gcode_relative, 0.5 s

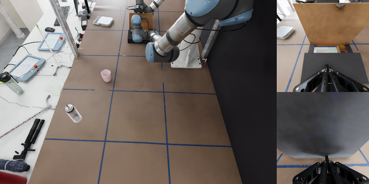R 425 -388 39, 2 66 -75, 100 -3 0, 0. L 430 -233 78, -1 -58 -82, -100 2 0, 0. Camera 372 1111 1020, 2 -57 -82, -100 -3 -1

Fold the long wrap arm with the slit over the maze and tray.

T2 G91 G1 X-0.4 Y-2.3 Z-4.6 A0.6 B0.3 C-0.2 S0.0
